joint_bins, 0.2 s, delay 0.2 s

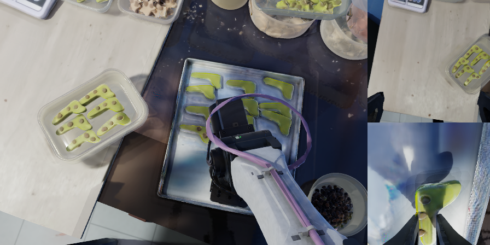R joints 23 103 53 -42 0 112, 253 -141 29, -3 -1 -100, -100 -2 3, 15. L joints 13 75 91 -78 5 11, 278 300 328, 47 2 -88, 2 -100 -1, 90. Camera 156 -74 756, 26 6 -96, 21 -98 0

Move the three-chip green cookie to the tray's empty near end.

128 130 127 131 128 128 43 128 128 128 128 128 128 255
